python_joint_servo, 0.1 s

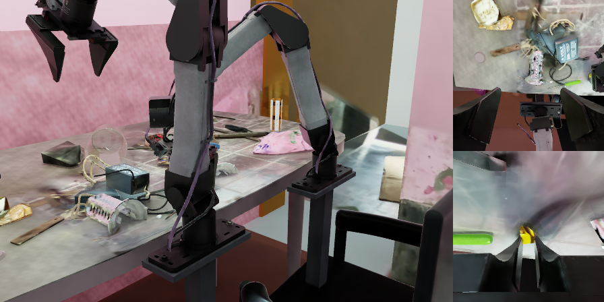R joints 50 109 69 -51 0 35, 178 14 15, -1 0 -100, 26 -97 0, 17. L joints 12 85 110 -86 5 10, 274 281 309, 49 2 -87, 1 -100 -2, 87. Camera -558 813 443, 62 -73 -30, -76 -65 0
right.servo_j([0.869, 1.899, 1.212, -0.895, -0.005, 0.608])
right.gripper.move(0.017)
left.servo_j([0.208, 1.478, 1.921, -1.509, 0.079, 0.182])
left.gripper.move(0.087)

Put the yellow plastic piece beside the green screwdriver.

right.servo_j([0.869, 1.896, 1.217, -0.904, -0.005, 0.608])
right.gripper.move(0.035)
